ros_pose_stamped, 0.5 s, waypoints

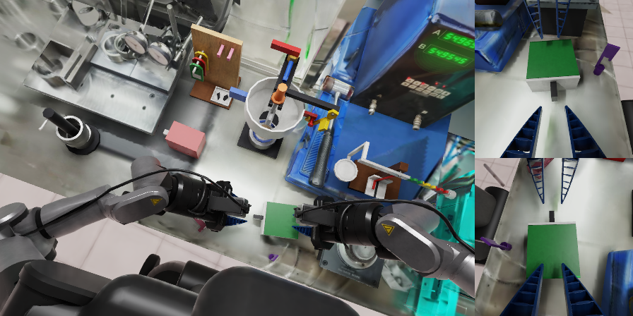R 274 -129 76, -11 52 -85, 98 19 0, 25. L 249 6 44, 12 -79 -60, -99 -15 0, 32. Camera 159 44 882, 26 3 -96, 33 -94 6
right_pose: {position: {x: 0.2737, y: -0.1285, z: 0.0757}, orientation: {x: -0.611, y: -0.742, z: -0.174, w: 0.215}}
right_gripper: {position: 0.0252}
left_pose: {position: {x: 0.2494, y: 0.0059, z: 0.0441}, orientation: {x: 0.680, y: -0.583, z: 0.337, w: 0.291}}
left_gripper: {position: 0.0319}

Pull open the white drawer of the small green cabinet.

right_pose: {position: {x: 0.2741, y: -0.1282, z: 0.0747}, orientation: {x: -0.611, y: -0.743, z: -0.171, w: 0.213}}
right_gripper: {position: 0.0260}
left_pose: {position: {x: 0.2483, y: -0.0093, z: 0.0461}, orientation: {x: 0.689, y: -0.567, z: 0.350, w: 0.286}}
left_gripper: {position: 0.0318}
